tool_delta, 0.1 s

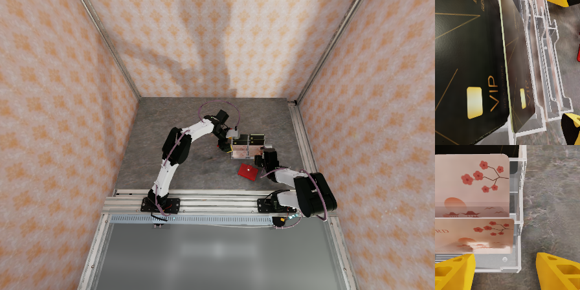R 269 932 433, -1 71 70, 100 0 1, 50. L 82 897 507, 60 79 -15, -8 -12 -99, 84. Camera 953, 0 87 49, 100 0 0

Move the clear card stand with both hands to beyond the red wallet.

R507501488499500501500 L502505485499502501499
